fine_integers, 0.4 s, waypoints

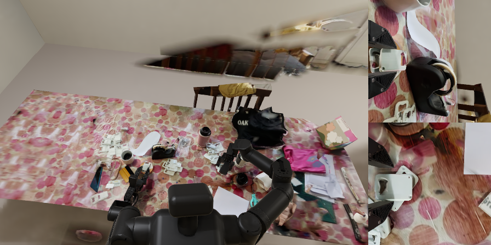R 446 -270 19, 0 1 -100, 43 90 1, 58. L 419 257 41, 91 -25 -34, -26 -96 -1, 40. Camera -97 33 1333, 57 -3 -82, 0 -100 3
44583,-27039,1903,-6994,-30602,-100,5786,41853,25732,4099,24363,-3306,17080,3995

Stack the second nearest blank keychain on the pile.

44642,-27081,1363,-7120,-30558,-56,3222,41784,25477,3643,24410,-3214,17082,6366
